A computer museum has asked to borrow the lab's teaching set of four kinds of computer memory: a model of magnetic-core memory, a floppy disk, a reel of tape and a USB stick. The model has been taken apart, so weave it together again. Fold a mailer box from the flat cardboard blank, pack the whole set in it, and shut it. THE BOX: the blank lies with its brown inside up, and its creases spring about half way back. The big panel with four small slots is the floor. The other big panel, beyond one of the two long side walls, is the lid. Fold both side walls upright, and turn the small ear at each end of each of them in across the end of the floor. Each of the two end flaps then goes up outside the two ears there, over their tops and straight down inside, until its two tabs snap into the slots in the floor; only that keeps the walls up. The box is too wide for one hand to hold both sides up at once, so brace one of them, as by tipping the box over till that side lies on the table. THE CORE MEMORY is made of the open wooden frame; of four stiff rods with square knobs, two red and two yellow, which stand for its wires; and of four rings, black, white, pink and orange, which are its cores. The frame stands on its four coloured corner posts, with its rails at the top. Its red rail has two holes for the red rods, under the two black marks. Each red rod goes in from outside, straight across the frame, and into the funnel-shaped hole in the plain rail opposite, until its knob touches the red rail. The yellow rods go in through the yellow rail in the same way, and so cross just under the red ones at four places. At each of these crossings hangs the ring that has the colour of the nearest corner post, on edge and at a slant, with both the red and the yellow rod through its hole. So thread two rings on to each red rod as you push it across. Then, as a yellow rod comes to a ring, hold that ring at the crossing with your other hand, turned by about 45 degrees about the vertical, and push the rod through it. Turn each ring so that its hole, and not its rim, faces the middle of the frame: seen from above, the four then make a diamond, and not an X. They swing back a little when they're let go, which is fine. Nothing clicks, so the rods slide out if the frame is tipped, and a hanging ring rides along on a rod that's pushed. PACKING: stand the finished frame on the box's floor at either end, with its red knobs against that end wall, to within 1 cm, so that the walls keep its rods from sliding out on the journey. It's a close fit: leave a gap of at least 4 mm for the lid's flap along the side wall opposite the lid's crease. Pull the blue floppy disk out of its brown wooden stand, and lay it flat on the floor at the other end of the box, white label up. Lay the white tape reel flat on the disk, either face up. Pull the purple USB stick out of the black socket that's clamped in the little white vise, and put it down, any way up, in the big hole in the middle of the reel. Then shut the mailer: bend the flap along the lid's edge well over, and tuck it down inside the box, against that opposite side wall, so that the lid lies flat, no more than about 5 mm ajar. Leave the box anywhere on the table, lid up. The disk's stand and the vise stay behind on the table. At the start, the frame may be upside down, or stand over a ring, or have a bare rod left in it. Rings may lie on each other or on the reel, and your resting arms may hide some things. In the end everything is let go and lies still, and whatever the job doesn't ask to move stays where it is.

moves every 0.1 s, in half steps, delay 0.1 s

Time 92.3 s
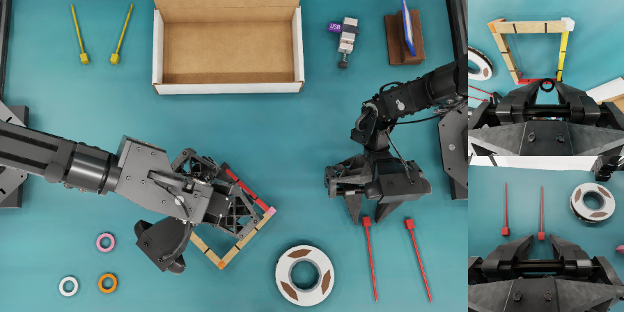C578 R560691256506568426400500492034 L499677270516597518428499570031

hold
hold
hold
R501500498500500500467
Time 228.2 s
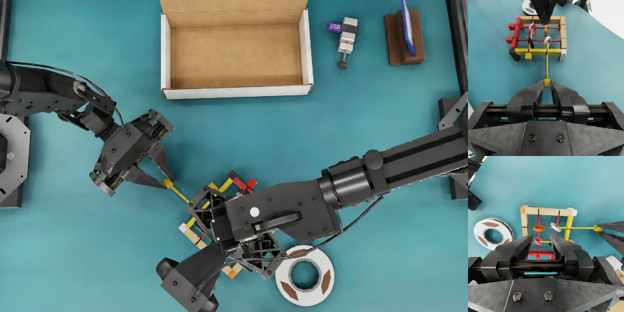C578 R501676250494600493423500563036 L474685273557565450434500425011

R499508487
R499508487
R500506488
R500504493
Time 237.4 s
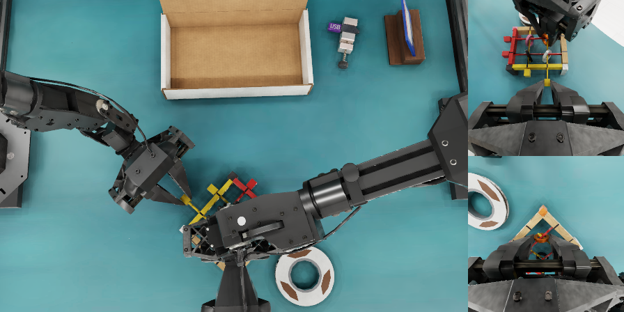C578 R502686246501600491400500495031 L482685266556566449432500426011

L506498499
hold
hold
hold
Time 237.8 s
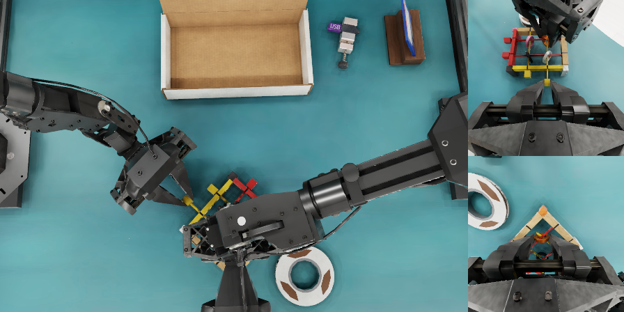C578 R502686246501600491400500495031 L482685265556566449432501426011

hold
R500500500500498500514
R501500498500498500505
R500504500
R501504498
R502472497497502501500
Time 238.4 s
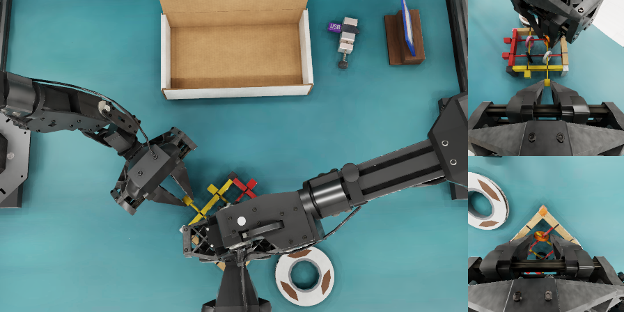C578 R502686246501600491400500494036 L482685265556566449432501426011

R505442496497504501500
R504436493
R508456488490516508500
R513480482484528514500
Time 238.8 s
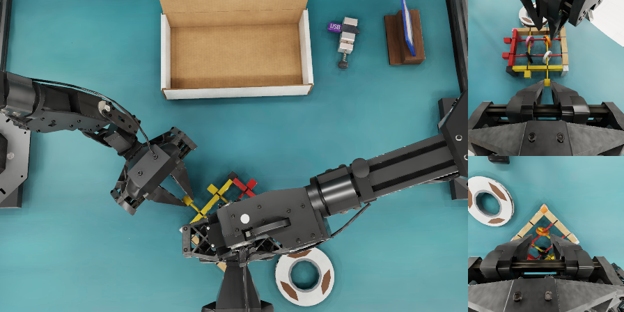C578 R503679246500599490400499496036 L482685265556566449432501426011

R520496480480536513500
R526504478480536513500
R528510478480536513500
R529510476480536513500
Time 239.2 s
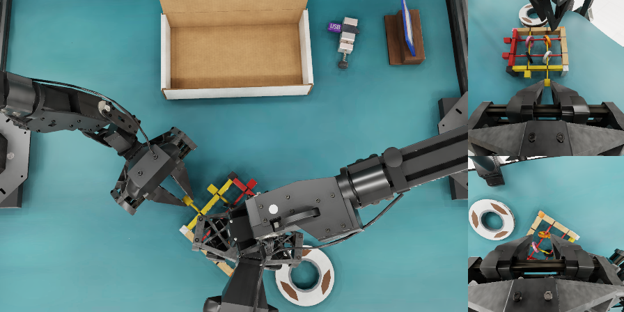C578 R504676243487597480402490518036 L482685265556566449432501426011

R529512476480536513500
R529512476480536513500
R529512480480536513500
R527512479480536513500
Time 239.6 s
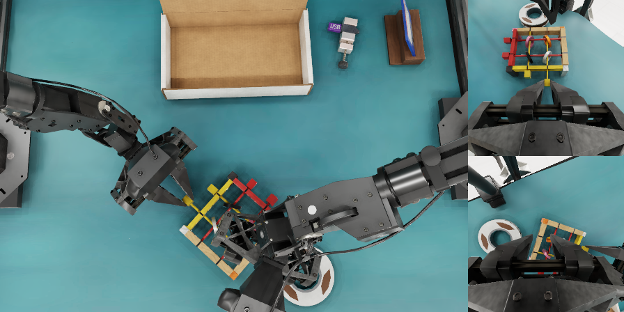C578 R507677239474593474409485538036 L482685265556566449432501426011

R529514480480536513500
R526516481480536513500
R523534486486524508500
R520552491493512503500
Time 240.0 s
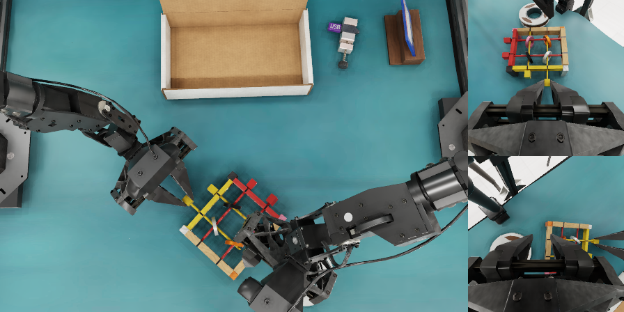C578 R511677235458585470423483561036 L482685265556566449432501426011

R514546500498506499500
R510546506
R507550511502502494500
R507544511502502494500
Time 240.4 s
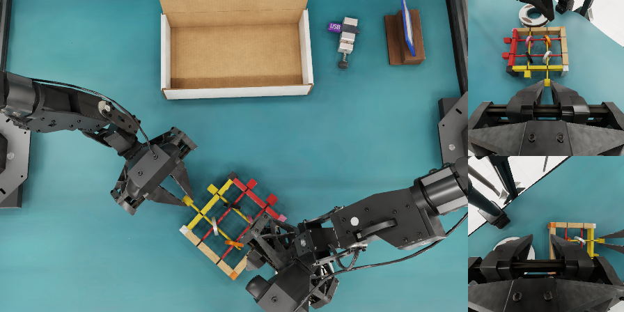C578 R511680234454583468425483564036 L482685265556566449432501426011

R507536511502502494500
R510530511504502493500
R509530513504502493500 L501502498
R509530513503502495500 L500502496500498500490
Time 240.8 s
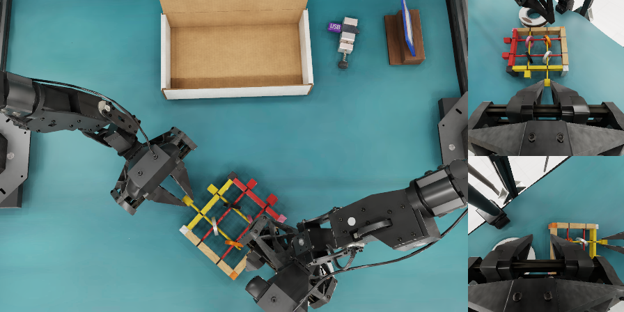C578 R511682234454583468425483564036 L482685265556566449432501426011

R510530511502502494500 L503500495
R506522509502502494500 L506502490
R503512507 L510500488
R502506504 L509500489
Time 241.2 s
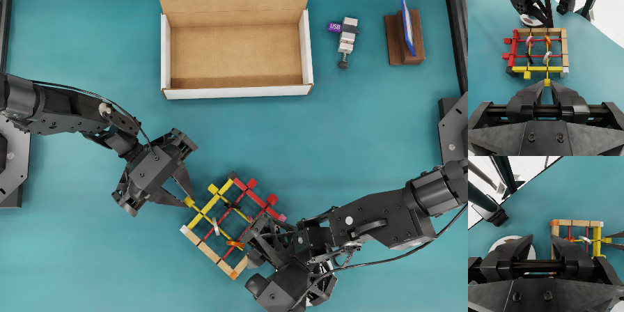C578 R512685235456584469425484564036 L483685264556566450433501426011

L509500489
L509500489
L511502490
L512502489
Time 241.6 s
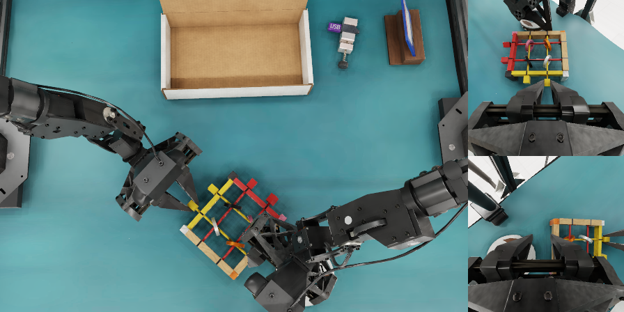C578 R512685235456584469425485565036 L485685263556566450433501426011

L512502489
L512500489
L508502488
R498500503 L505500492
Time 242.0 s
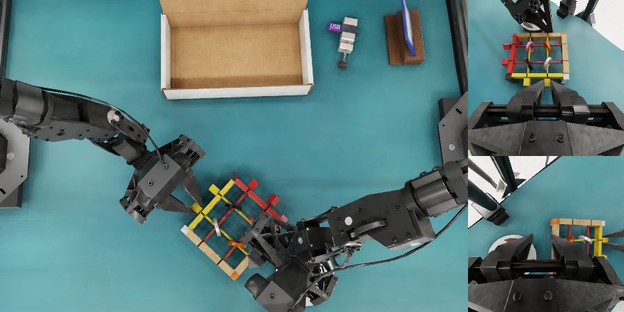C578 R512685234456585469425485564035 L486685262556566450433501426011

L502502494
R498500503 L502502494
L502502494
R498500503 L502502494
L500502496
L500502496
hold
L499502494
R509476515502502497506 L501502498
R518450528502502494506 L500500500
R517440532502502494505 L499498502
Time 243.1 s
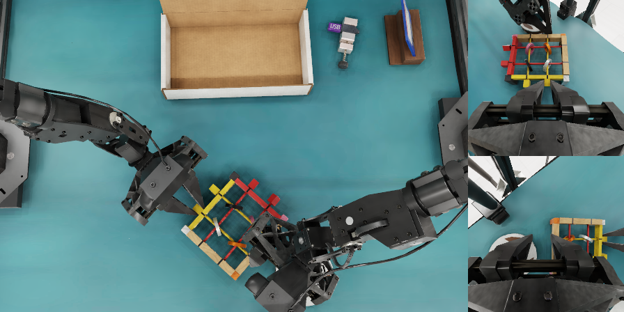C578 R513684236458586470425486565038 L487685261557566450433501425011

R519448545503500492500
R527466555503498488500
R528472568504498486500
R521478549502500489500
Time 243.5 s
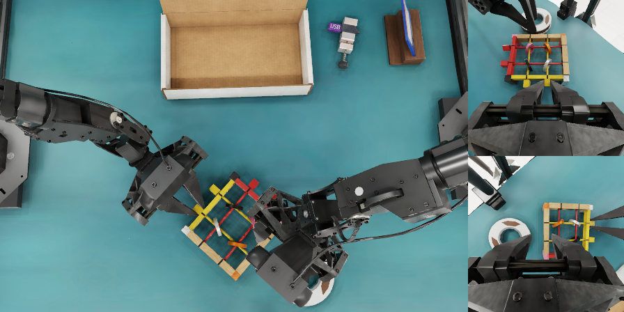C578 R516678246463589473425489565041 L487685261556566450433500425011

R513486546502500489500
R511496554503498488500
R508498569502500485500
R502494553502500489500
